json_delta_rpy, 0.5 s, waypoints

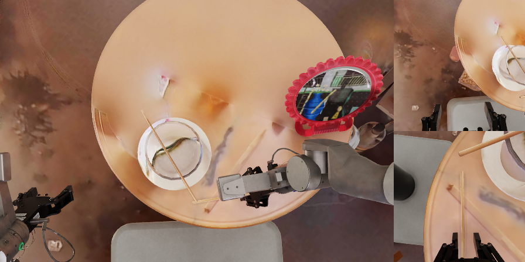R 264 -116 33, -5 42 -91, 99 12 0, 25. L 260 278 202, 54 -20 -82, -2 -97 23, 69. Camera 147 -3 1199, 22 -1 -98, -4 -100 0

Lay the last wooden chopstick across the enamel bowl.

{"right": {"position": {"x": -5.0, "y": 0.4, "z": -21.5}, "rotation": {"roll": -0.2, "pitch": 0.2, "yaw": -0.2}, "grip": 0.36}, "left": {"position": {"x": 0.0, "y": -0.2, "z": 0.1}, "grip": 0.99}}
